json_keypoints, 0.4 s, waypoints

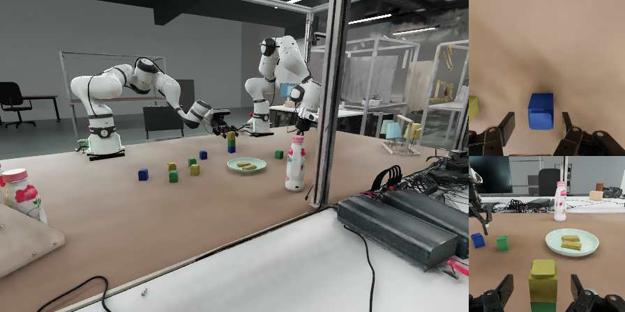R 297 85 95, 96 2 -30, 3 -100 1, 76. L 544 335 40, -17 -15 -97, 70 -71 -1, 64. Camera 1441 -610 386, -81 51 -29, 53 85 0
{"right": {"points": [182.3, 82.3, 130.4, 295.7, 133.0, 94.5, 298.2, 36.8, 95.3]}, "left": {"points": [564.3, 353.0, 157.0, 573.2, 305.1, 39.6, 514.1, 365.2, 40.8]}}

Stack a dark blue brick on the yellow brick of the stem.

{"right": {"points": [180.5, 80.7, 131.7, 294.7, 129.8, 96.3, 295.8, 33.8, 96.8]}, "left": {"points": [566.2, 351.9, 138.1, 577.1, 304.0, 20.8, 518.4, 363.9, 20.9]}}
